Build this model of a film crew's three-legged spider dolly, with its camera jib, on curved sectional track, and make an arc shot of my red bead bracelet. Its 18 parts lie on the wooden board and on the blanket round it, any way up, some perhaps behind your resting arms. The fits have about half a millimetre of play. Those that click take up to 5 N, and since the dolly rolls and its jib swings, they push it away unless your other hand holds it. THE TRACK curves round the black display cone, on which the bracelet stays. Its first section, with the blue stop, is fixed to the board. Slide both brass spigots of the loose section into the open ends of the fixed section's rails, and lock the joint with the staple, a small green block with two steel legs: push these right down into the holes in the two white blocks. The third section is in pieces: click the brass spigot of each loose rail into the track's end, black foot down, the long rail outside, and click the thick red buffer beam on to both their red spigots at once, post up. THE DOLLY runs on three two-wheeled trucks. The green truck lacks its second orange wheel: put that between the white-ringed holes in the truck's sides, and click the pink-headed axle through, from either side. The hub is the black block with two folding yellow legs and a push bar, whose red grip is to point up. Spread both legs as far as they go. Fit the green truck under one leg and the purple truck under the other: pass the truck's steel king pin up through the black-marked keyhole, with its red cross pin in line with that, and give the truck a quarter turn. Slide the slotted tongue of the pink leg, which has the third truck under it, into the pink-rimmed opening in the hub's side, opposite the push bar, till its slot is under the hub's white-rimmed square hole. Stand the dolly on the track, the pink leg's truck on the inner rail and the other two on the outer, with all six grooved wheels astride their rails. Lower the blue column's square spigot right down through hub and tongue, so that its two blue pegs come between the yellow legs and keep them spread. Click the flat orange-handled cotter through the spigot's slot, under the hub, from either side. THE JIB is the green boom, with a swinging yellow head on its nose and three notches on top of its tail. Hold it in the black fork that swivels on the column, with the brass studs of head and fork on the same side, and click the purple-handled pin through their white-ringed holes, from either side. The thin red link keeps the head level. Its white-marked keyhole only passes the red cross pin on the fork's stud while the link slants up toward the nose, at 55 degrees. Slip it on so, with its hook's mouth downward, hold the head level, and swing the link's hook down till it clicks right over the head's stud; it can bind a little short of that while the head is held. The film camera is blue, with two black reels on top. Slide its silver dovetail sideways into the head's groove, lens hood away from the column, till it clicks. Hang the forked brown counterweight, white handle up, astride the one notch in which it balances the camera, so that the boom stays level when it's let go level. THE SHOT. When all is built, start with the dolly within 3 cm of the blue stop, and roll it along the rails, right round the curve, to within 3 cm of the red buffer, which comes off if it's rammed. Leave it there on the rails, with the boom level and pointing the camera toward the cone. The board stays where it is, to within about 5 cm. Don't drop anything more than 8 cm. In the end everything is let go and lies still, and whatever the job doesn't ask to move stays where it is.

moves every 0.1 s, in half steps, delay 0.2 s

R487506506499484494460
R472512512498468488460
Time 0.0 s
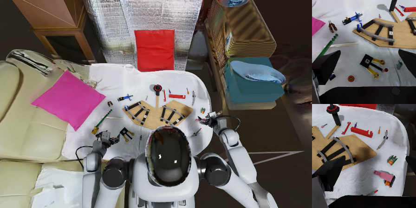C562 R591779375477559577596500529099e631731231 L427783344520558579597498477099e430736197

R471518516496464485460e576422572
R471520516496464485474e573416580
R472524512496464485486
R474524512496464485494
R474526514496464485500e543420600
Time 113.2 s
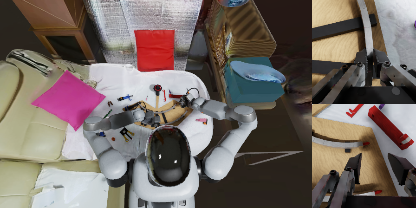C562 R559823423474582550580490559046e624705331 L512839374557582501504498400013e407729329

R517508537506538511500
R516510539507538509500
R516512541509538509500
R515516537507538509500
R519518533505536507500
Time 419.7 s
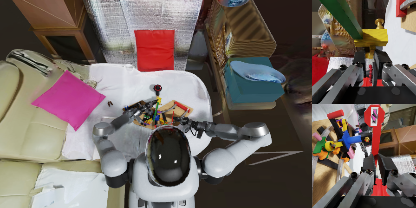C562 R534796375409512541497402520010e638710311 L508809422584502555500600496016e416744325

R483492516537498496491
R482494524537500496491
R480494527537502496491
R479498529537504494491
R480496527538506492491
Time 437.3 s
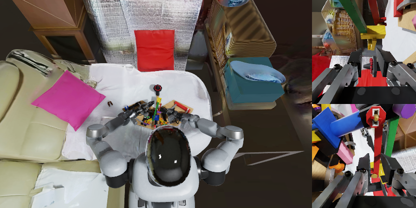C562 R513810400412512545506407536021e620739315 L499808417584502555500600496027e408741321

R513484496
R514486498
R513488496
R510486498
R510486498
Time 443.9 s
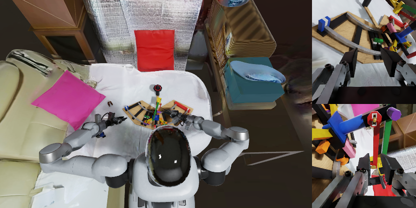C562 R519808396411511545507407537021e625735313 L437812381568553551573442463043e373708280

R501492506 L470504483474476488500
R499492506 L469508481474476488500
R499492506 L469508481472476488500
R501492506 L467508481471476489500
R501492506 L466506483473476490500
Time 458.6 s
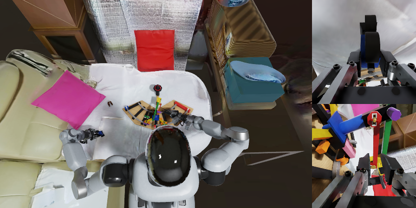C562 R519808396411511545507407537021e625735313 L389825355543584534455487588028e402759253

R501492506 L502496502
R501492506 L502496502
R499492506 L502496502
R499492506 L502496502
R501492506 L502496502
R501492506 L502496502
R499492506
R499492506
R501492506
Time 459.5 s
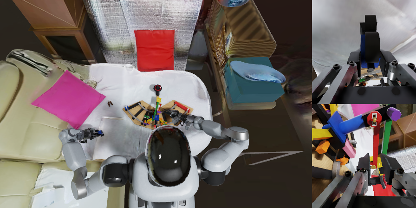C562 R519808396411511545507407537021e625735313 L389824355543584534455487588028e402759253

R501492506
R499492506
R499492506
R501492506
R501492506
R499492506
R499492506
R501492506
R501492506
R499492506
R499492506
R501492506
R501492506
R502486516487506504479 L524492516507510509490
R502482525472510508479 L545482533511520518490
R499478518481506507487 L544484529510518516490
R499478520481506507500 L542482529512518516490
R503482523472508510500 L549480534515522521490
R501478520481506507500 L544484527510518514490e487486492
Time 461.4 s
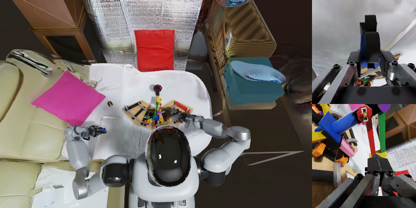C562 R520808399414517548513416553000e626733313 L396821361537586536468476592028e403760252

R499480520481506507500 L544482527510518516490e481482495
R500484524472508508500 L546482531513522522490
R501484520481506507500 L545484525512518514490
R503482523481506507500 L544484529512518514490
R502488525472508508500 L549484536513522520490e482486511
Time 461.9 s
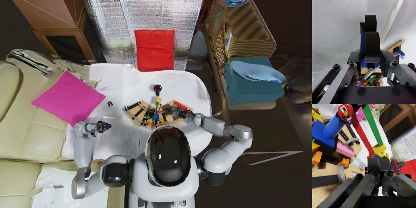C562 R520805404416522549521430568000e628730314 L408817368531587539488463592028e401758252

R501484522483506505500 L546484529510518516490e476482508
R501484522481506507500 L540486528511518518490
R502488525470510508500e500502498 L549488536515524521490
R502484525481508505500e501504496 L544488527510518514490
R501482522481508507500 L542488529510516514490
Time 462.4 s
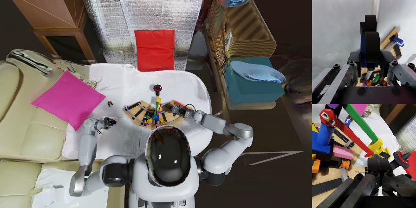C562 R521805408417530548529451582000e628729315 L419814376524587544511453588028e399756254

R503494523470508510500 L551488536515522521490e492496525
R501486522483506507500 L546488527512518514490e491494519
R504486529483508505500 L542488527510518516490
R506492527470510508500 L547486538513522520490
R502488527481506505500 L544486529512518514490
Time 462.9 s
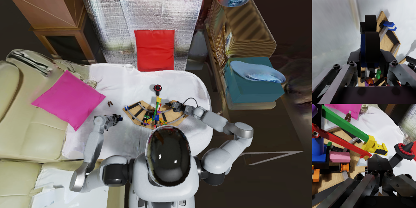C562 R521805411418535546537470588000e627729316 L429812383518586548530449580028e398757260

R504490527481508505500 L542488527512518514490
R504496527470510508500 L551488536513522520490
R502490525481506505500 L546490527510518514490
R504490529483508505500e489508506 L544490527510518514490
R506498527472510508500e484512510 L549490536515522521490
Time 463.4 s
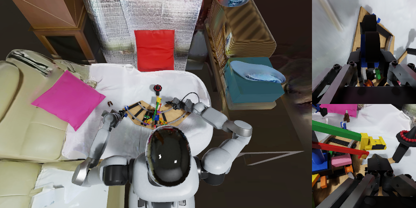C562 R522804416419542542544495590000e625729319 L441809391514582555553447566028e400759268

R504496525481508507500 L546492527510518514490
R503492519495504503500 L545494525510518514490e518514525
R500494510 L546492540515522521490e523516534
R499492508 L545496525508516511490
R501492508 L540496526510516514490
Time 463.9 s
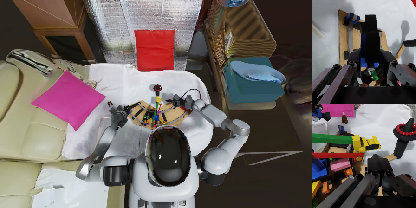C562 R522805418419544540547506588000e623730320 L453807399512578562571450550028e403761275

R501492508 L547494538515522523490
R501492508 L545498523508518513490
R501492508 L540496526508516513490
R501492508 L547494538515520523490
R499494506 L545496525510518514490
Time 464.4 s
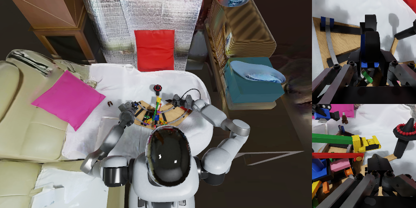C562 R523805418419544540547506588000e623730320 L463805407510573568584458533028e407763283

R499494504 L541500525508518513490
R499494504 L545494537513520522490
R499494504 L543498525510516514490
R499494504 L540500526510518514490
R499494504 L543502537513522522490
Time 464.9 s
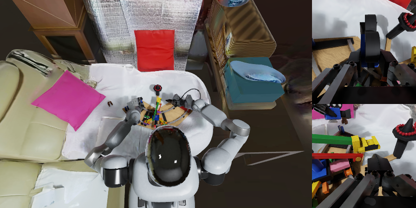C562 R523805419419544540547506588000e623730320 L474804413512568572593466516028e410763290

R499494504 L538502526510516516490
R499496504 L539506524510516516490e504486539
L547504536513522520490e506482550
L536502528510516516490
L529506525508512513490
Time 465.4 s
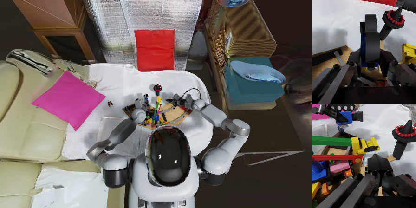C562 R522804419419543540547506588000e623730320 L485804421515562577598481496028e412761298

L533506525510516516490
L537504524508516515490
L522504518504510511490
L518504513505506507490e502486525
L517504509505506507490e501486522
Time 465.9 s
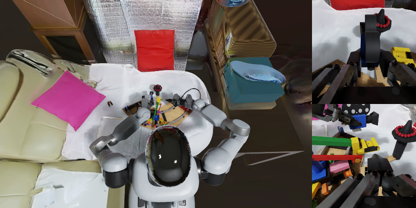C562 R523804419419543540547506588000e623730320 L493804426517558579598492484028e415759306

L515506506503506507490
L511504508501504504490
L513504506501504504490
L511502506
L512504504504504503490
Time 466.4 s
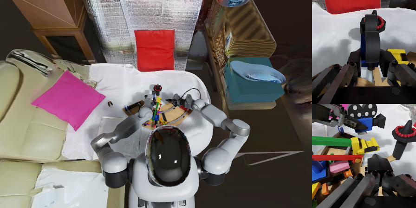C562 R522804419419543540547506588000e623730320 L497805428518557580598497480028e416758310

L512502504503504505490
L506504503e500490514
L503500505e496490512
L497500504
L494502501
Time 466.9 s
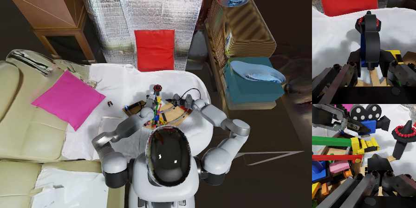C562 R522804419419543540547506588000e623730320 L500806429519556581598499478028e417757312

L494502501
L496502501
hold
hold
hold
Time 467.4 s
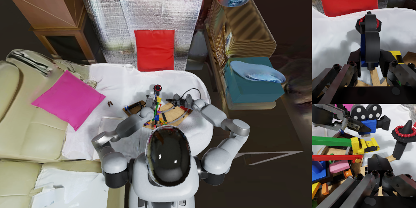C562 R522804419419543540547506588000e622730321 L500806429518556581598499478028e417757312

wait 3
R487512504
R478520509
R477524505498500498500
R485524504
R488520502
R488516500
R490516500
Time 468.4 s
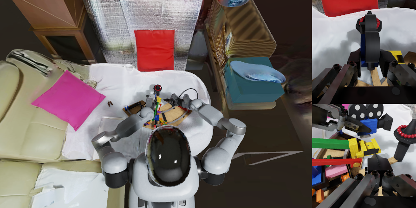C562 R517807422420543541547506588000e619732323 L500806429518556581598499478028e417757312

R494512499
R494510499
R492510499
R488508498
R492506497
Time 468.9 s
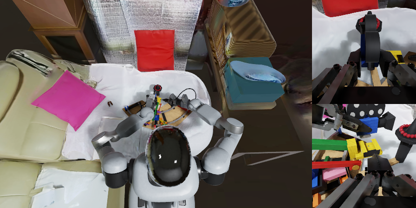C562 R515809422420544541548506588000e617733324 L500806429518556581598499478028e417757312

R498508498
R503508496
R501506496
R501506496
R501506496
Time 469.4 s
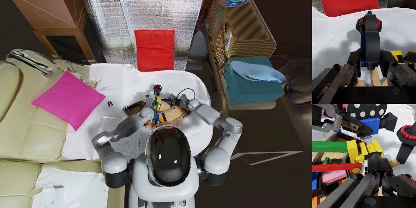C562 R514809422420544540548506588000e616734325 L500806429518556581598499478028e417757312

R501506496
R501504494
R501504494
R501504496
R501504496
R501504496
R501504496
R501504496
R500502498
R500502498
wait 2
L505500497
L509500495502500498490
L513502494
L516504490
L515502492
L511500496
L509502495
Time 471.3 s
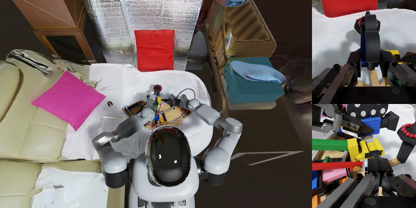C562 R514810422420544540547506588000e616734324 L501806428518555581598499479028e418757312

L505502497
L505502497
hold
hold
hold
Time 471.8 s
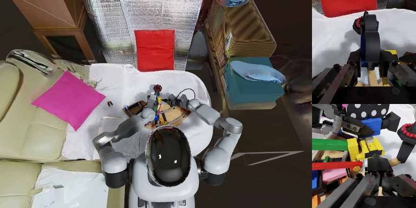C562 R514810422420544540547506588000e616734324 L502806428519555581598499478028e418758312

L502500498
L504500499
L506500499
L508502499
L509502497
L510502498
L506500499
L506500499
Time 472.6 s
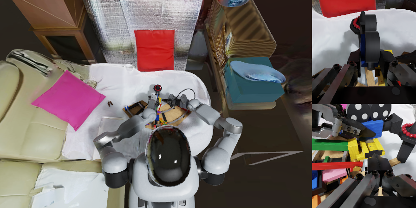C562 R514810422420544540547506588000e616734324 L505806427519555581598499478028e420758312

L506502499
L508502499
L508502499
L506502499
L506500499
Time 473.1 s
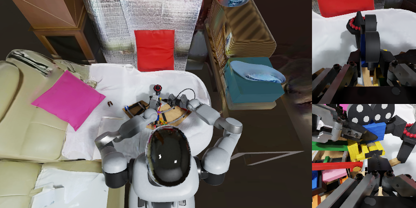C562 R514810422420544540547506588000e616734324 L506806427519555581598499478028e421759313

L509500497
L512500498e504496511
L512502498e502494510
L512500498
L510500498
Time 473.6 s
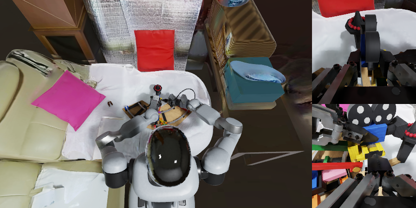C562 R514810422420544540548506588000e616734324 L508806426518555581598499479028e422759314

L510500498
L512500498
L517500497
L515500496
L515500496
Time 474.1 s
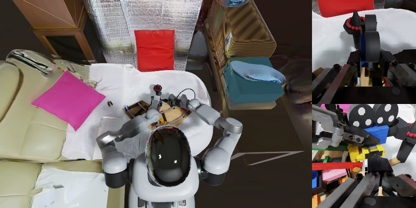C562 R515810422420544540548506588000e616734324 L509806426517555582598500480028e423759314

L513498496
L513498496
L512498498
L512498498
L512498498
L512498498
L512498498
L500500500500500500490
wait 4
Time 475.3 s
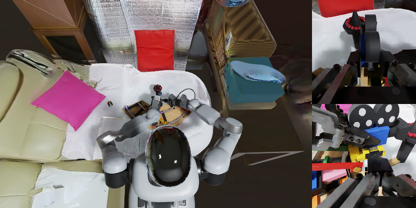C562 R514810422420544540547506588000e616734324 L509806426517555582598500479028e423759315

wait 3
L500498500498502502490
L504498499
L506498499
L506500499
L506502499
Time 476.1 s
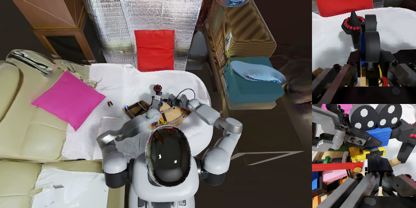C562 R514810422420544540547506588000e616734324 L510806426518556581598500478028e424758315

L502502500
hold
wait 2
R498500500500500498514 L500500500
R498500500500498498512 L498500500
R513490492502498500510
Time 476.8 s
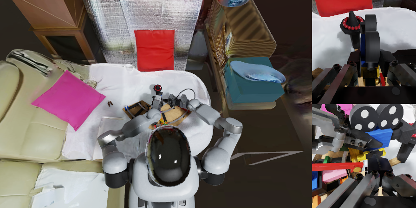C562 R514810422420544540548506588001e617733324 L511806426518556581598500479028e424759315

R521482485
R522484487
R518484491
R513484492
R515484494
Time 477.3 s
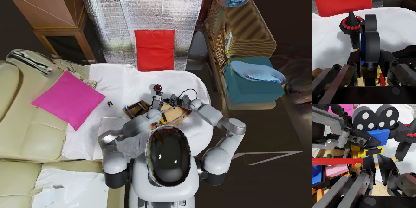C562 R518807420420544540547505588011e620731322 L511806426518556581598500478028e424759315

R511486496
R510488498
R509488497 Le495492507
R510488498 Le495490509
R510488500
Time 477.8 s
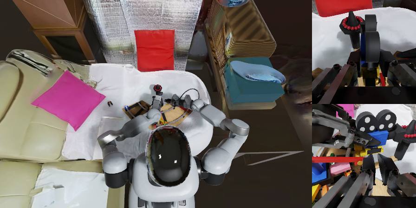C562 R521804418420544540547505588011e623730320 L511806426518556581598500478028e424758315

R508492501
R504496501
hold
hold
hold
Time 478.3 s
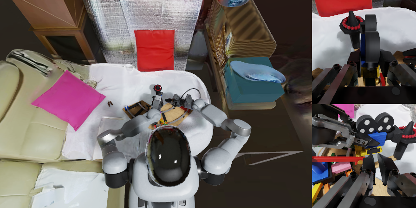C562 R522803418420544540547505588011e624729320 L511806426518556581598500478028e424757316

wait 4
L500500500500500500514
L500500500500500500512
L500500500500500500510
hold
hold
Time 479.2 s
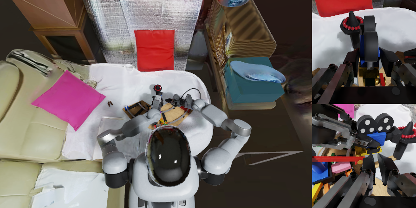C562 R522803418420544540547505588011e624729319 L511806426518556581598500478038e423757316

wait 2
L497488483
L493474469
L496462459
L499452457
L502468474
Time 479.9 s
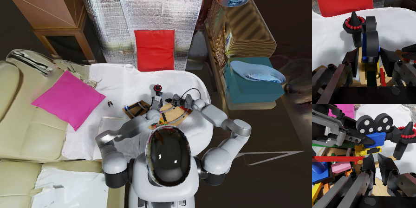C562 R522803418420544540547505588011e624729319 L509802421517556581598501479038e421757315

L504488490
hold
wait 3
L495480469
L487458437
L470458447498494498506
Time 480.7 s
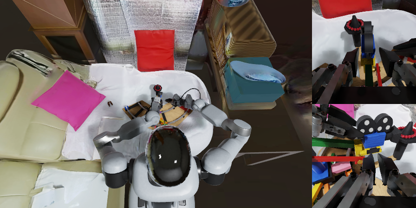C562 R522803418420544540547505588011e624729319 L508797416517556581598501479038e417757312

L450470470494490497506
L463486490496492497500
L459494506494492499500e477480505
L446504510490488498500e472474508
L424498523492484499500
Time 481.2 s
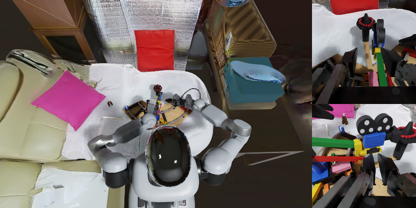C562 R522803418420544540547505588011e624729319 L497792408512561578599498487043e410755307

L457500514496492499500
L453502515496490501500
L443508513492486499500
L424508521490484498500e475474504
L424512519490484500500e475472506
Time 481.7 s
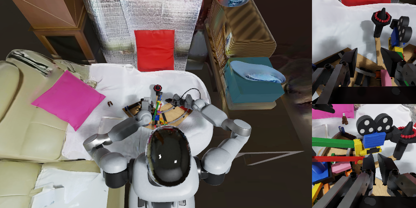C562 R522803418420544540547505588011e624729319 L484793412505566575600496496043e406751307

L424512523492484501500
L430516520490484498500
L453508515496490499500
L455506515496490501500
L443512513492488499500e485478508
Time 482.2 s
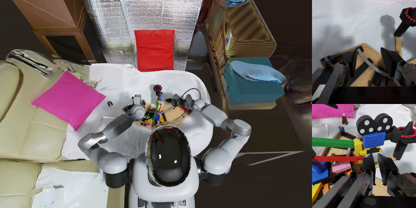C562 R522803418420544540547505588011e624729319 L468796415497571570599496509043e401747307

L424514521490484500500e481472507
L449506514494490501500
L458510512494490499500
L441514515492486499500
L422516520492484501500
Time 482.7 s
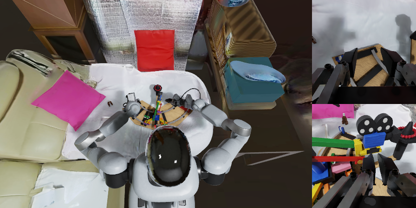C562 R522803418420544540547505588011e624729319 L456800418492577564598495518043e398743308

L451510515496490501500e489478508
L455512513494490499500e490478511
L445518514492488499500
L422520518490484500500
L451512513494490501500
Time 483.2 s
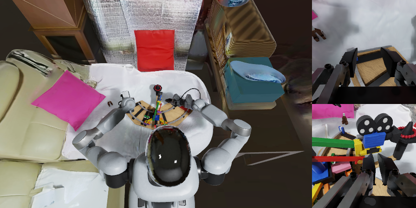C562 R522803418420544540547505588011e624729319 L442804421485581557595496529043e397740309

L453510515494490499500
L445518514492488499500e496482514
L426520519492484499500e495478517
L451512513494490501500
L452516511494490501500
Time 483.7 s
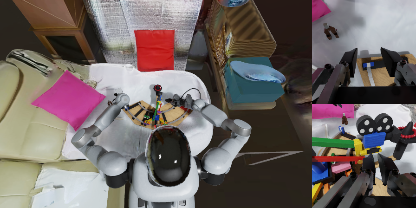C562 R522803418420544540547505588011e624729319 L426808424480585549591498540043e396737312

L445522514492488499500
L429526515490484498500
L427524517490484498500e508482526
L432528518490484498500e510482530
L433528516492486501500
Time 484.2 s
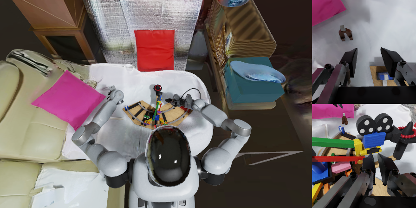C562 R522803418420544540547505588011e624729319 L414814427477589540587500549043e397735315

L456520509494490501500
L463516506494492501500
L470516510496494499500
L469516507496494499500e505482519
L471512504496494501500e503478519
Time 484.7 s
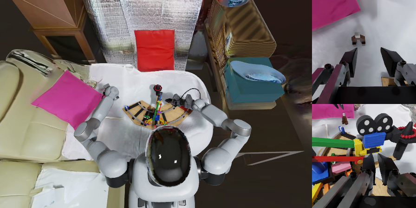C562 R522803418420544540547505588011e624729319 L402819430474591533583503556043e400733320

L474504508498494502500
L483506507
L489508504498498500500
L490506502
L489504506498498500500e504482515
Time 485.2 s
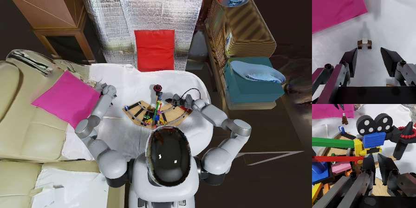C562 R522803418420544540547505588011e624729319 L397821430473592530580504559043e401730323

L487504504e503480517
L487500506500496502500
L493500503
hold
hold
